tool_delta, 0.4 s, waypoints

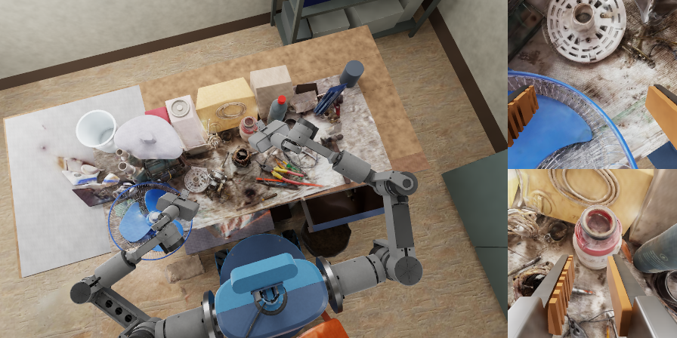R 15 1137 437, -36 79 50, 81 0 58, 20. L -276 1234 179, 7 92 40, 93 8 -35, 68. Camera 1348, 0 97 24, 100 0 0

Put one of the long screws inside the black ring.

R500500500500500500499 L496555536489502502500
